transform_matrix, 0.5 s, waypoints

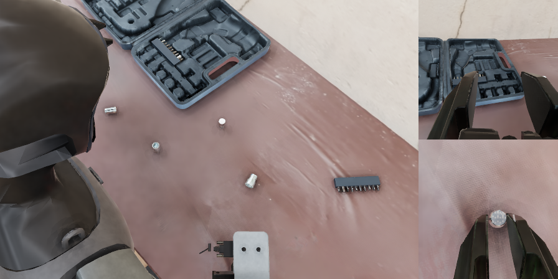R 166 -159 20, 43 46 -78, 73 -69 0, 15. L 221 267 165, 91 -34 -24, -32 -94 14, 39. Camera 39 -212 710, 30 34 -89, 75 -67 0
right matrix: 0.536 0.728 0.427 0.166 0.565 -0.685 0.459 -0.159 0.627 -0.005 -0.779 0.020; gripper: 0.015
left matrix: 0.275 -0.317 0.908 0.221 0.055 -0.938 -0.344 0.267 0.960 0.145 -0.240 0.165; gripper: 0.039

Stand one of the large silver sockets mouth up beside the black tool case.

right matrix: 0.647 0.702 0.299 0.180 0.452 -0.669 0.590 -0.137 0.614 -0.246 -0.750 0.071; gripper: 0.000
left matrix: 0.272 -0.329 0.904 0.210 0.277 -0.873 -0.401 0.190 0.922 0.359 -0.146 0.177; gripper: 0.038
